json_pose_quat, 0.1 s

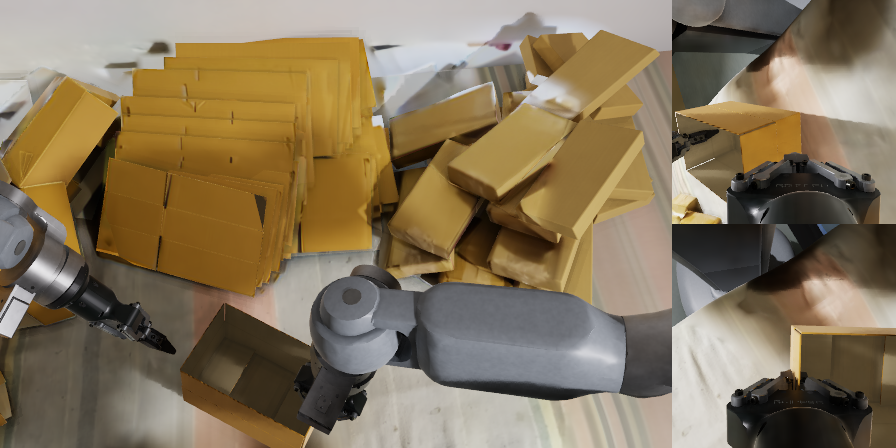R 267 71 93, -15 14 -98, 22 97 10, 3. L 298 292 134, -9 -58 -81, 11 80 -58, 0. Camera 101 6 995, 46 11 -88, 23 -97 0
{"right": {"position": [0.267, 0.071, 0.093], "rotation": [0.083, -0.104, -0.989, -0.061], "gripper": 0.003}, "left": {"position": [0.298, 0.292, 0.134], "rotation": [0.024, -0.066, -0.949, 0.306], "gripper": 0.000}}

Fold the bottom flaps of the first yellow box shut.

{"right": {"position": [0.263, 0.072, 0.081], "rotation": [0.047, -0.074, -0.996, -0.034], "gripper": 0.000}, "left": {"position": [0.299, 0.293, 0.134], "rotation": [0.024, -0.066, -0.950, 0.305]}}
